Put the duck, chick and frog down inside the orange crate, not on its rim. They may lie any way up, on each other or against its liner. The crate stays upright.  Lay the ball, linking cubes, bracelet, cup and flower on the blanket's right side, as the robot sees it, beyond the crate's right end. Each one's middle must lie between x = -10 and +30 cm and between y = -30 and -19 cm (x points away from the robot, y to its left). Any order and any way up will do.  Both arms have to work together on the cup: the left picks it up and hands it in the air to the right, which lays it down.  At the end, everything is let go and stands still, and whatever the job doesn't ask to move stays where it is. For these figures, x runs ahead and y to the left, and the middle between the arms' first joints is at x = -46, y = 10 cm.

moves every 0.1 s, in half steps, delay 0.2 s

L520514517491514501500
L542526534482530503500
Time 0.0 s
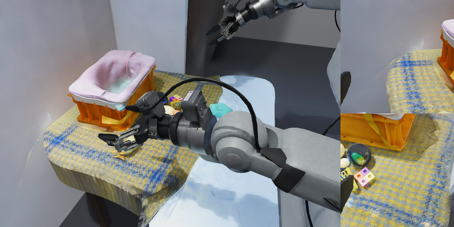C540 R533597471419559499502504600101e685555458 L464595355415528544545499589100e612587286

L557540546472544503491e471464400
L560544549467554504491e449456391
L557542546465558505488
L550536539464558507493
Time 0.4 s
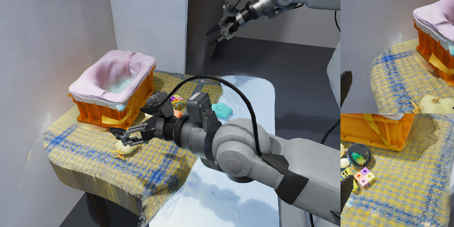C540 R533597471419559499502504600101e685555458 L475602365431536563571516568092e605581272

L547532538464558507490
L543532535465558505493
L540528534465556505490
L538528533466556508493
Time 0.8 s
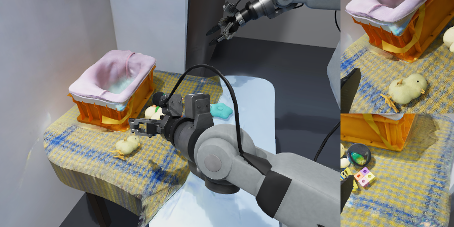C540 R533597471419559499502504600101e685555458 L486609373459552575591532528081e588573259

L539526536466558508490
L539528536464558507493
L536526537466558508490
L538526537467558506493
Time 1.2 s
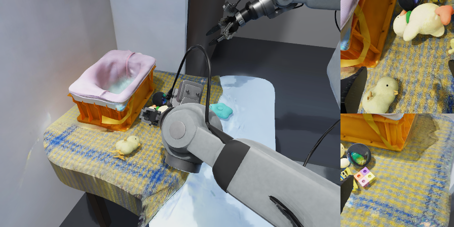C540 R533597471419559499502504600101e685555458 L494614379484567572592537486072e570568259

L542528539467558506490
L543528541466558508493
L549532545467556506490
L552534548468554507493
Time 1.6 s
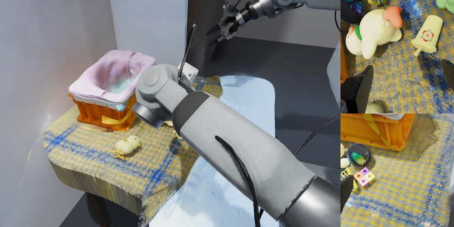C540 R533597471419559499502504600101e685555458 L505622386510585552572530437060e549565272

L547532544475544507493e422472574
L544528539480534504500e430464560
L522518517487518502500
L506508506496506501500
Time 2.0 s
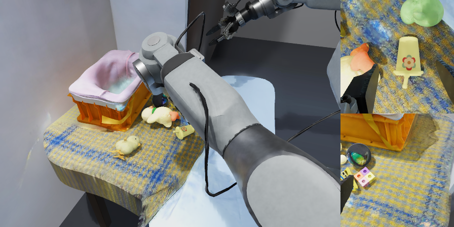C540 R533597471419559499502504600101e685555458 L514627394519592535551521417052e538563283

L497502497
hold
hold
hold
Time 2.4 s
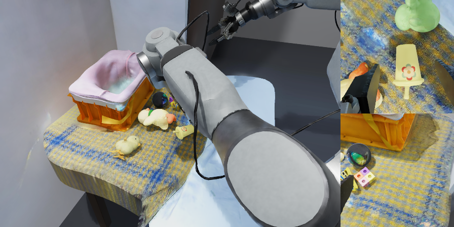C540 R533597471419559499502504600101e685555458 L515628395519593533549520415052e534562287

L494536504500500500509
L491570510500500500509
L493586508497500497507e495506522
L496580507e493502523
L492558504
L495542503
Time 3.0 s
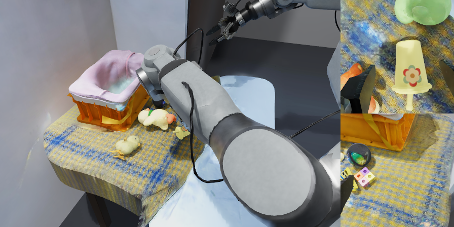C540 R533597471419559499502504600101e685555458 L513643398520592533549519415060e534563290

L499522502500500500460
L502512501500500500460
L503504499500500500460
L501504498500500500466
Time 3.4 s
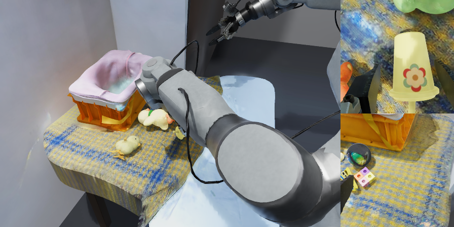C540 R533597471419559499502504600101e685555458 L512646398520592533549519415035e534564292

L501504498500500500466
L501504498500500500466
L501496498
L501488498
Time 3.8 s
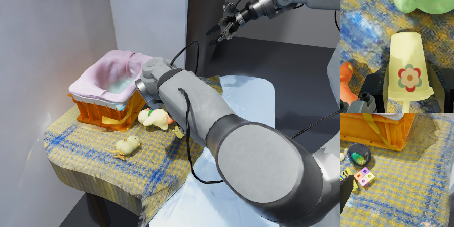C540 R533597471419559499502504600101e685555458 L512646398520592533549520415035e533563291

L503462499e482476490
L501440503e475466486
L495430503
L499430502
L499456502
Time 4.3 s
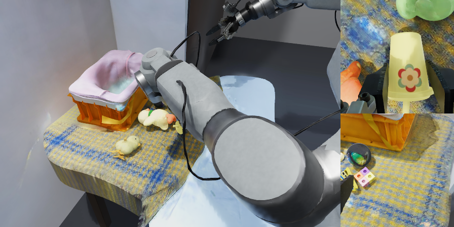C540 R533597471419559499502504600101e685555458 L513636397520593532549519415035e531559289

L496480505e490486499
L502498501e494490500
hold
hold
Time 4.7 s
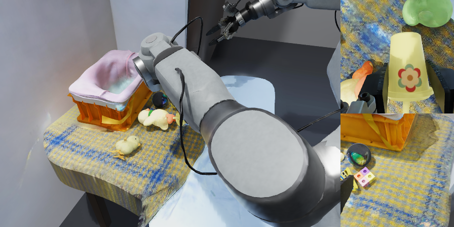C540 R533597471419559499502504600101e685555458 L512632398520592533549520415035e529557288

hold
hold
R488502471501492496500 L499480504513496511490
R479502441501484492500 L499462504525492521490
R463500404500466485489e439456606 L504454499538490531490
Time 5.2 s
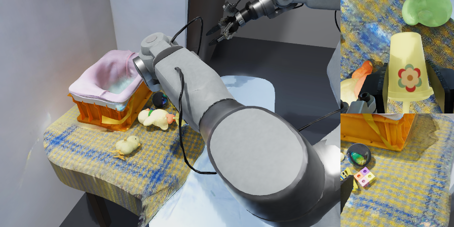C540 R533598469420560498501504600101e682553462 L511630399516592536549524417035e532556284

R457500385502454480489e402430643 L509450505547488538490
R457506385507446473483 L516454501549488539490
R457508385505442472488 L519456506549488537490
R457506398507442473483 L516462509549488537490
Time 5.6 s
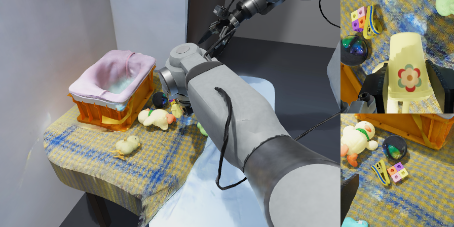C540 R525599446433570476472506596089e666544481 L509620400488576563545561435035e543556266

R458508390506438468489e271366586 L513466512547486536490
R454508380507434464486e238356563 L511484525545486536490
R449510372512428462491e196324539 L510500535545488536490
R450512387516432463491e204326521 L507522536536490526490
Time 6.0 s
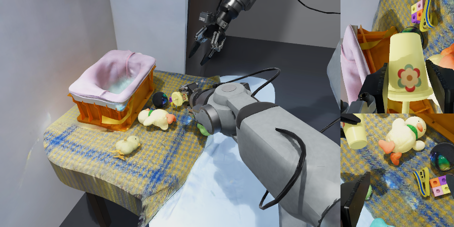C540 R518599425450575456447513584069e636532496 L509610405461536584524593471035e558560258

R452512407524438466495e216320501 L501534530526490519490
R461512458528452471500e270328496 L497526516512494508490
R470510503529466480500e332346492 L501520503
R476508536527482488500e398380490 L499506497
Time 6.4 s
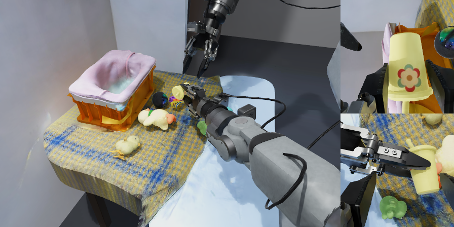C540 R515600406469577445431522569063e615524498 L510614410453518587514598487035e564567261

R481502540518494495500e456432494
R492502518506500500500
hold
hold
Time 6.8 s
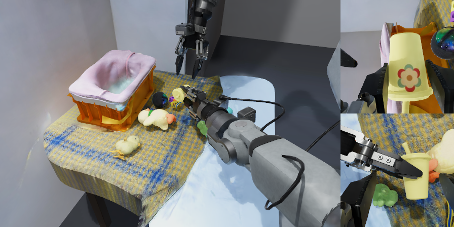C540 R511600410477585452427517566063e599510498 L509614410453518587514598487035e564568262

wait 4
R504530501
R505560504
R509574505
R504568506e475502492
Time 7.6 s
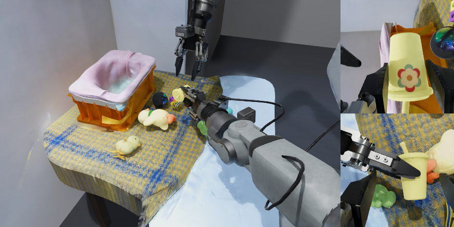C540 R512606410476585452427517566063e599511497 L509614410453518587514598487035e564568262

R501550503e473492491
R500538506
R496516505501500498460
R497506503501500498460
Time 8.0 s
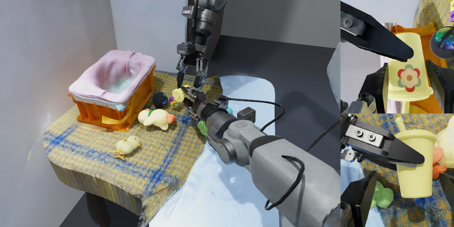C540 R512616411477585452427517566063e596512496 L509614410453518587514598487035e564568262

R499502502502500501460
R501500498500500500467
R503500497500498500469
R503500497500498500469
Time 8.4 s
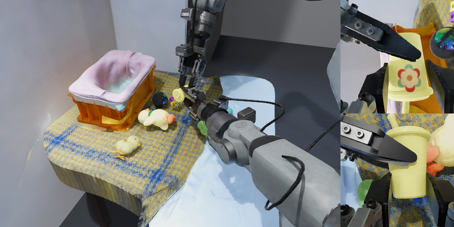C540 R512617411477585453427517566032e595512496 L510614410453518587514598487035e564568262

R503500497498500499469
R503500497
R503500497
R501500496
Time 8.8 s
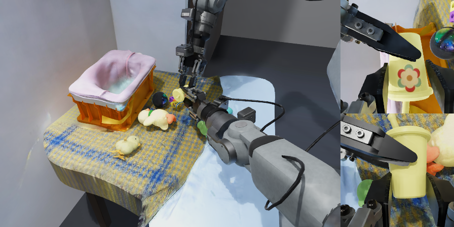C540 R512617412477585453427517566032e595512496 L510614410453518587514598487035e564568262

R501500496
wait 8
L500498500500500500538
L500498500500500500538
L500498500500500500534
R496500507 L502500501500500500515
R496500505
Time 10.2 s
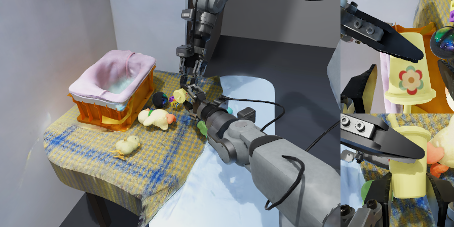C540 R513617410478585451427518566032e595513496 L509614410453518586514598487069e564568262

R496500505
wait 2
R497508537504508501490 L515496471
R494516570504518501490 L529490442
R493526607506534502490 L541488406500500500505
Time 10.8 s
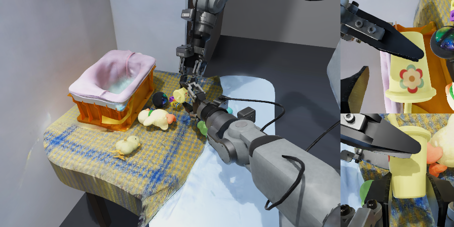C540 R512617413476585453428517567032e597513497 L510613408453518587514598487071e566566259

R495532627508546501490 L547482387500500500505
R495534633508556501490 L548484377498500499509
R491530625508560502490 L545482378499502497506
R487534626510562503490 L542482377501502498508
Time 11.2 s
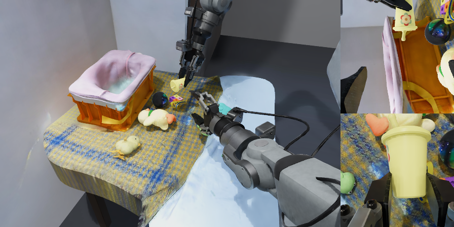C540 R509623440460587470457511590032e609514500 L519610384453517586513598487079e570549244

R483536625510562501490 L538484376498500499505
R476540622510562501490 L538488376499500497507
R469544624510560503490 L537488379499500497505
R462552612508550502490 L530496400
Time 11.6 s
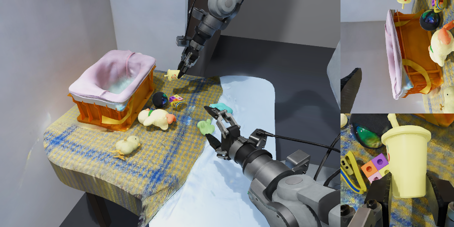C540 R505629463451587493495505600032e613517500 L525605362453516587513598488085e573531234

R458558606508544501490 L525498422
R459554581506530500490 L513502458
R467548559504518499490e469540484 L505506483
R479540539502510501490e481534488
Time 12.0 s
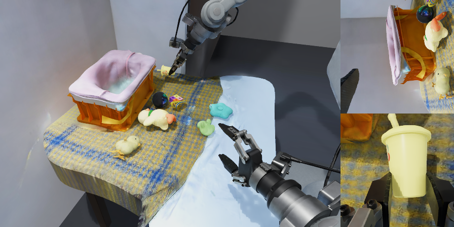C540 R497639481451586512525501597032e607523498 L529604347453518586513598487088e573518231

R486534525
R493528515
R497522510
R502516507501500498516
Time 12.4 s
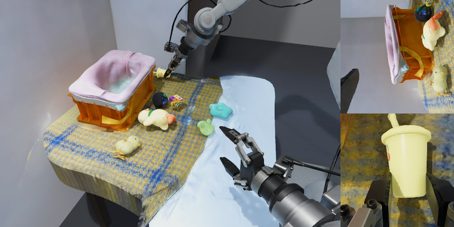C540 R493646486451586514529501596032e603527496 L529604347453518586513598487088e573517231

R503510505501500498516
R503508503501500498514
R504506501501500498505
R504504501
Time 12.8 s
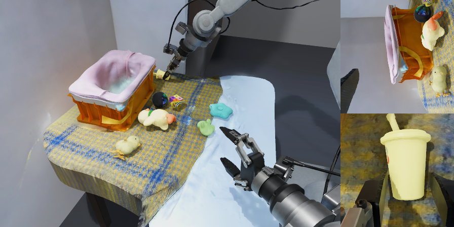C540 R493648487451586515529500596046e602528496 L529604347453518586514598487088e573517231

R504504501
R503504503
R503504503
hold
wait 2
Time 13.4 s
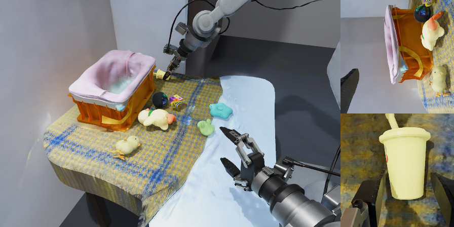C540 R494648487452586515529500596046e602527496 L529604347453518586514598487088e573517231

R501464496
R502426492
R492404447499508504512
R486408401499516504512
R482436353497516503522e469530484
R475456347499518504516e447552470
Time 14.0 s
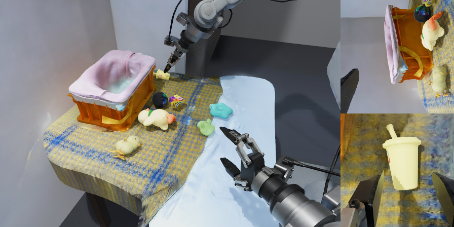C540 R494633477454587521538498592058e601527495 L529604347453518586514598487088e573517231

R481480343497518503523
R479488348497518501515
R482490381497512501514
R482490406497508501507e449540454
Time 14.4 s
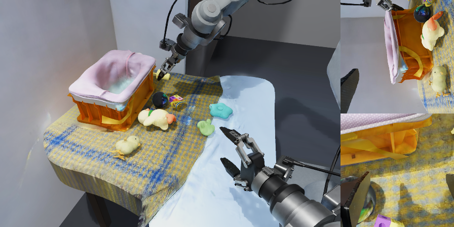C540 R491629452457586526550499586081e592534490 L529604347453518586514598487088e573517231

R493494458e478526476
R493498481
R498498506
R499498504
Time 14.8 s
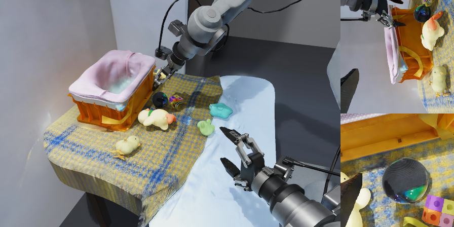C540 R489628439457586527553500585087e583540483 L529604347453518586514598487088e573517231

R499498504
R497496503
R497496501
R497496501
R497496501
R497496501
R497496501
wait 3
R497534501
R493568502
R503590503
R507584504
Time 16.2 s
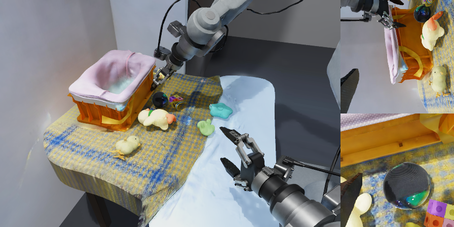C540 R487633439456586526553501585087e583541482 L529604347453518586514598487088e573517231

R505562504
R505546504e506528487
R503524503501500498460e507520492
R504512499499500497460
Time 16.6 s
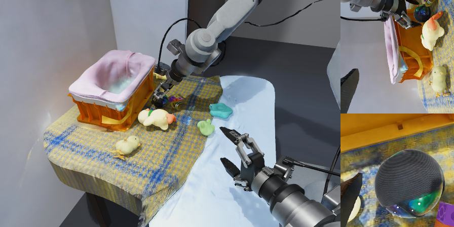C540 R488645440457586527553500585083e583547479 L529604347453518586514598487088e573517231

R500502500500500500460
R500504500500500500460
R502504501500500500460
R503504499500500500460
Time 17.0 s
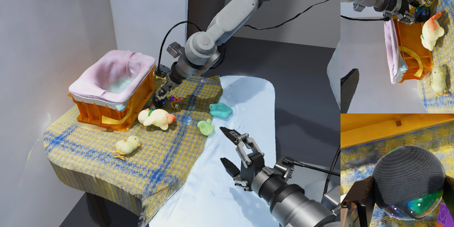C540 R488646440457586527553500585057e583548478 L529604347453518586514598487088e573517231

R503504499500500500460
R503496499
R503488499
R501462498
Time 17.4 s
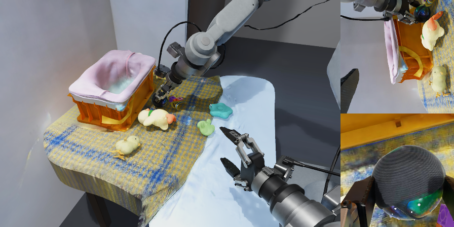C540 R488646440457586527553500585057e584547479 L529604347453518586514598487088e573517231

R498440499
R495428496
R496430494
R496458494
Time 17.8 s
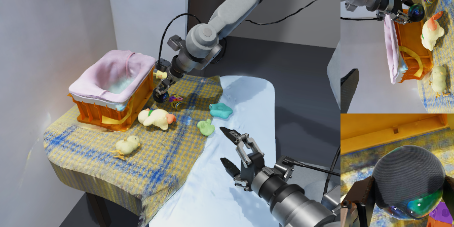C540 R489637441457586528554499584057e584545481 L529604347453518586514598487088e573517231

R495482496
hold
hold
R517506533501498498490
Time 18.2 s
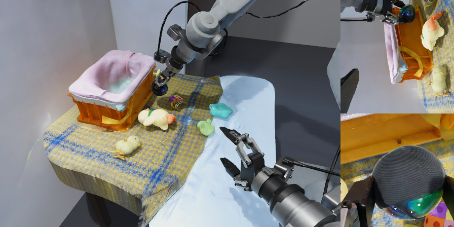C540 R488631441457586527553500585057e587541484 L529604347453518586514598487088e573517231

R531510567500496500490
R550518606500494500490
R561524616501492498490
R567530624501492498490e607478545
R563532617501492498490e602482535
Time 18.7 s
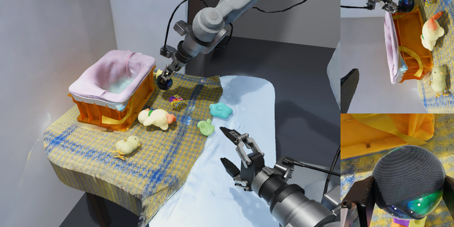C540 R497634461455586525548500588057e600537492 L529604347453518586514598487088e573517231

R554536593
R538536573501498498490
R523536545
R520538536
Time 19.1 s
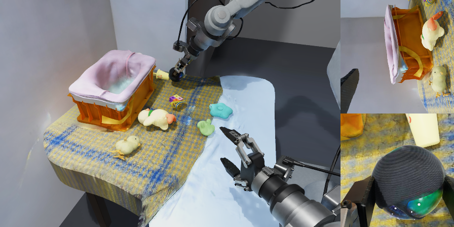C540 R505640478454586523545500589057e613534496 L529604347453518586514598487088e573517231

R512532514
R508526509
R504518501500500500516
R502512501500500500516
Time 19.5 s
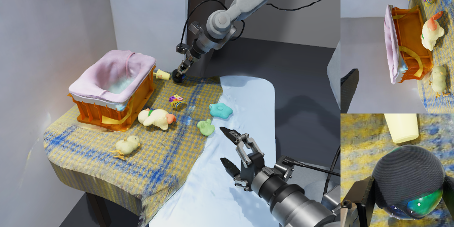C540 R507645481455586523545500589057e615534497 L529604347453518586514598487088e573517231

R503508499500500500514
R503506499500500500505
R504506499
R504506499
